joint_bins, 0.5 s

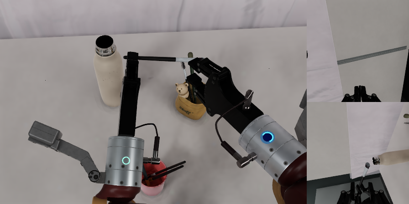R joints 17 11 -19 -125 112 -4 -53, 508 -38 324, 87 47 -15, -18 1 -98, 26. L joints -9 5 24 -109 -82 -18 8, 552 60 319, 94 -15 30, -31 -11 94, 5. Camera 168 60 782, 53 -5 -85, -9 -100 0

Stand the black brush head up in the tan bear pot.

128 129 127 128 129 127 128 95 124 128 134 124 113 111 137 0
